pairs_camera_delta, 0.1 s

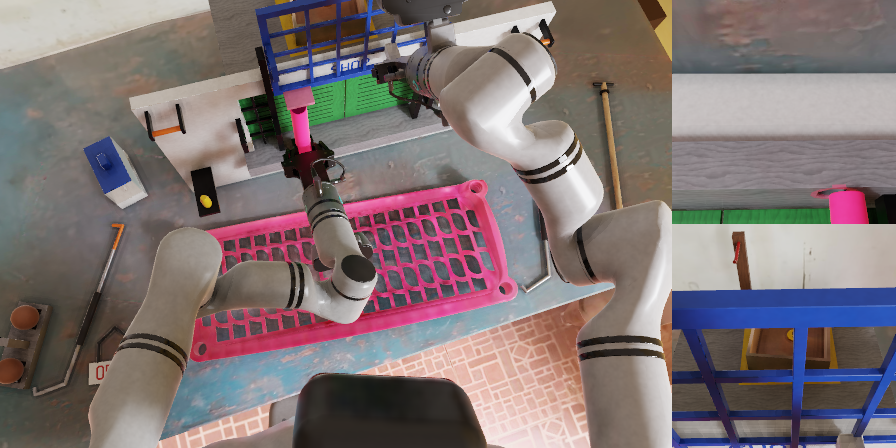R 85 -223 733, -17 -33 93, 96 -25 9, 16. L -56 -137 906, -23 -68 69, -97 25 -8, 23. Camera 992, 0 -29 -96

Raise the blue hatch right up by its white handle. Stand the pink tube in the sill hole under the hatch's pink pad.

R: grip=-16 | L: position x=+0 y=-15 z=+2 rotation rx=+0.3 ry=+0.2 rz=+0.2 grip=-23
